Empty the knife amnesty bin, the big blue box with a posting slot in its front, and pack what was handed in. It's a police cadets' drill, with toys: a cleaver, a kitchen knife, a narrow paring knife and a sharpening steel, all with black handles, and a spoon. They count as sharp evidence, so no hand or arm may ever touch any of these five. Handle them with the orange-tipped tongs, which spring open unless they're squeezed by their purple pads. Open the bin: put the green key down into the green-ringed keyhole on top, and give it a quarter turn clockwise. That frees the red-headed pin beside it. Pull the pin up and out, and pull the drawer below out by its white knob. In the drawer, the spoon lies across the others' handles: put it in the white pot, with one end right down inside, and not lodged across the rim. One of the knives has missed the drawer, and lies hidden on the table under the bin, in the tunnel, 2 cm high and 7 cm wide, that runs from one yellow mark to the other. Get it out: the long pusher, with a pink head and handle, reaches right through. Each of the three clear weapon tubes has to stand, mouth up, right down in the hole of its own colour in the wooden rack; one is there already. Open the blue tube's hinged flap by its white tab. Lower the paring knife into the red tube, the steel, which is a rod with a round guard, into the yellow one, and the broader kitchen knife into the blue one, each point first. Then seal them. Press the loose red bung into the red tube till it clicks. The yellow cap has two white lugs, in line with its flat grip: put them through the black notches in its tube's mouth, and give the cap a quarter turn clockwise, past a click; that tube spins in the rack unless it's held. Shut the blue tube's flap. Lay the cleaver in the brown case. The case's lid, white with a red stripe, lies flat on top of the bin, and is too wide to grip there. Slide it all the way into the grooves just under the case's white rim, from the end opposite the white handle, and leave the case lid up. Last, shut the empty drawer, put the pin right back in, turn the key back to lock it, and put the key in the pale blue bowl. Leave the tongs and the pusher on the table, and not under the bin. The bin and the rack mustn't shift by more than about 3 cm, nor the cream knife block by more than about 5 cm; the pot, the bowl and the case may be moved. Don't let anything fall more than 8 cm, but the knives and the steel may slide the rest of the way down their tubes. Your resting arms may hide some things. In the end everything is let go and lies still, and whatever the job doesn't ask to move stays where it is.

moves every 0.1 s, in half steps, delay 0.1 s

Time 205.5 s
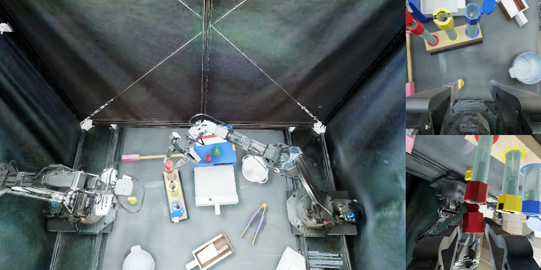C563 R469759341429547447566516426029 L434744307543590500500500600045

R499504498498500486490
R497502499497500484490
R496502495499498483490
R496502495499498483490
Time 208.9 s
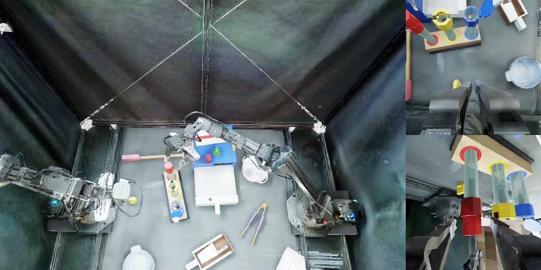C563 R471761343440557444567499426050 L434743302546589504493499600003

R527362509491526522500 L507492441509488487500
R525376482488530526500 L522490434509482482500
R526396466488530526500 L535490426511478477500
R528434456488530526500 L561498427513472472500
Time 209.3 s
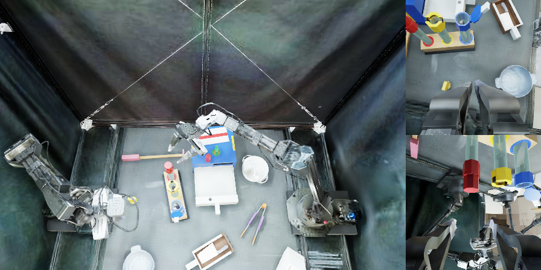C563 R475741344425546452555502417050 L436743291552585512482497598003

R531464448488530526500 L579506429514468469500
R531508443486530527500 L599522453513466467500
R532538443485530525500 L609534473513466467500
R530566455485528520500 L614552501511466468500
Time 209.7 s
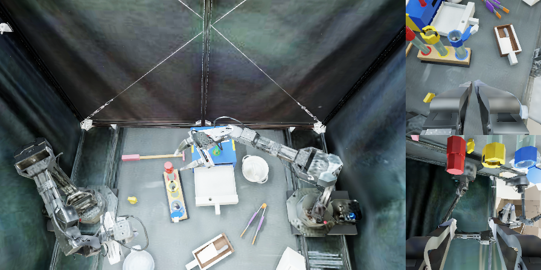C563 R480737335412529464539505408050 L449747279561573530461494592003

R524582462485524516500 L617564527510466469500
R518598474485522514500 L600566543509472473500
R516608477485522514500 L580566553510478480500
R510624484483520510500 L563556554509486487500
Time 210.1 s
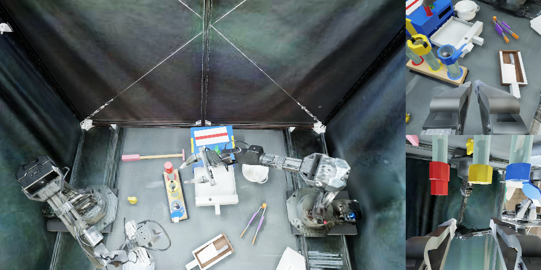C563 R483751328404516475526505404050 L468759281565561546443498582003

R507634488485518510500 L557548555506492490500
R506620493486514509500 L545530554504496494500
R505606496489510505500 L535516554
R505580497493506503500 L517486554
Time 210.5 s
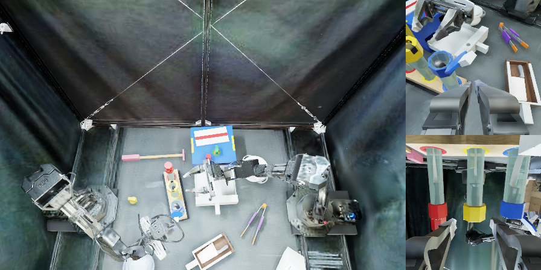C563 R484770326402507484516501401050 L478768288565557550439500580003

R505562497495504503500 L503466554
R505538496 L495456560
R504524494 L491458564
R504516494 L490478571
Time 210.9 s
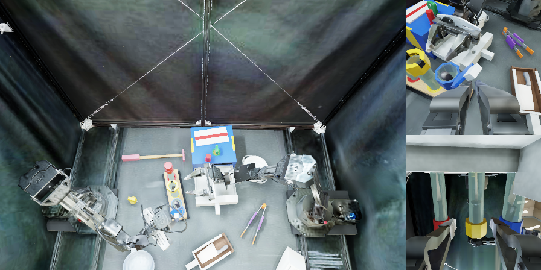C563 R484777327401504488512499401050 L479765296565557550440499580003

R505516496 L489494574
R504516494 L491508560
R504516494 L492514548
R505512496 L491514533
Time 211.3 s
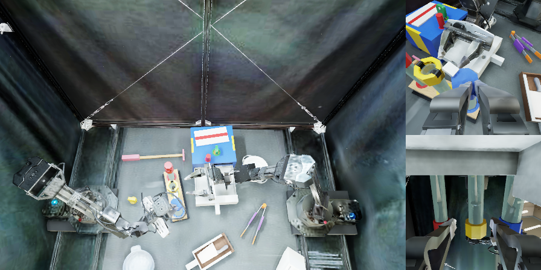C563 R484778327401504488512498401050 L479764304565557550439500580003

R503506496 L492514526
R501504497 L492512521
L492510520
L489510519502496504500
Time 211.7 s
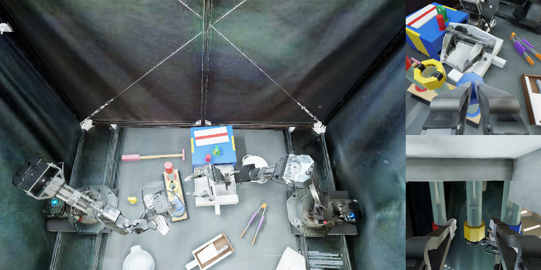C563 R485780326401505487513498401050 L479766307567555549441501580003

L488508517502496504500
L489510519502494504500
L488510517502494504500
L488510517502496504500
L488508517
L486486507
L482464495501498502500
L476454491499506507533
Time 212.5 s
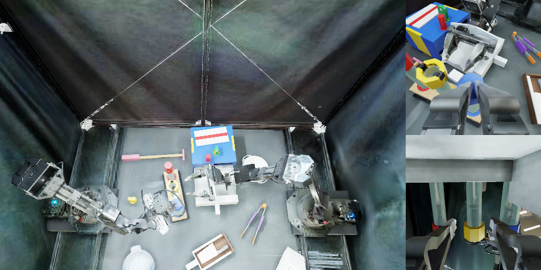C563 R485780326401505487513498401050 L478766307566556550440499580003

L474442488495512509533
L461452501491518518521
L448464511487522524500
L434476525487520528500
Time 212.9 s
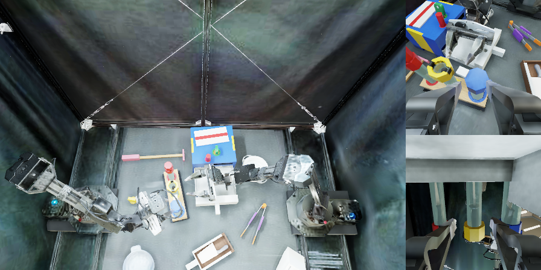C563 R485780326401505487513498401050 L471760305563565543449493586035

L429482527487520528500
L420494527486522531500
L413506530487522533500
L405526532487522537500
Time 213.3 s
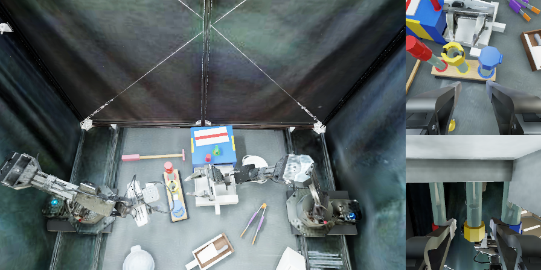C563 R485780326401505487513498401050 L459758309554579528466490594036

L399542530488524539500
L397564529486526540500
L396582527487526542500
L406600525486524540500
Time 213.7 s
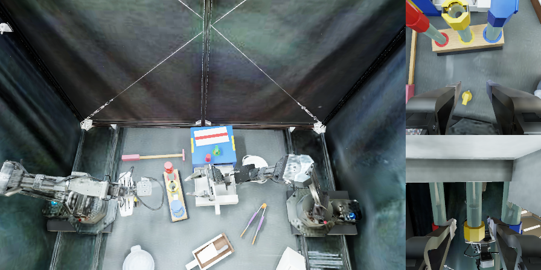C563 R485780326401505487513498401050 L442765315537592513487491599036

L415612521488522539500
L434604516489518532500
L451596510491514527500
L467572505493510519500
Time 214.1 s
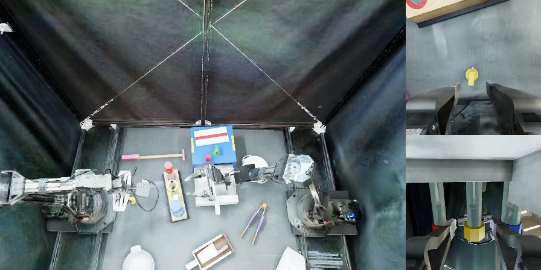C563 R485780326401505487513498401050 L429782319517598503504496600036

L477552502495506513500
L485530501497502508500
L489514501
L492506502
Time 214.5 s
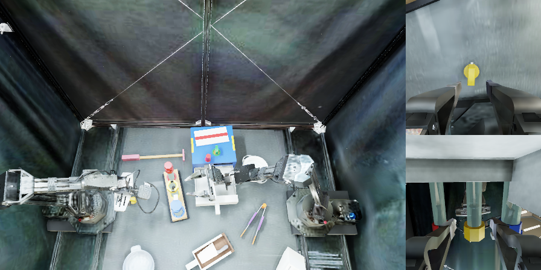C563 R485780326401505487513498401050 L427790319510599500509499600036

L491506500
L493506499
L493504499
L496502500
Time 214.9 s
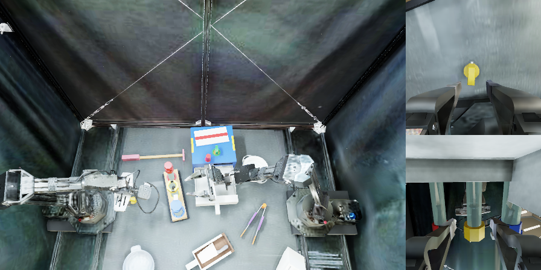C563 R485780326401505487513498401050 L426791319510600500508499600036

hold
L497502499
hold
hold
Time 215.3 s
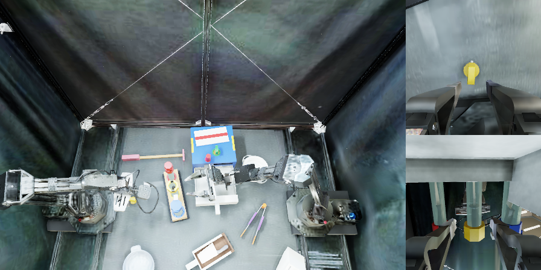C563 R485780326401505487513498401050 L426791319509600500508499600036

hold
L500514500
L500528500
L500524500
L500522500
L500522500
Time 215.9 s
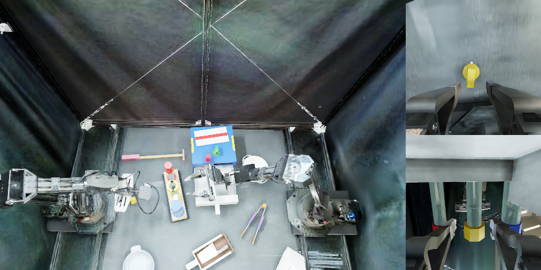C563 R485780326401505487513498401050 L426795319509600500508500600036

L500522500
L503518501
L503514501
L500514500
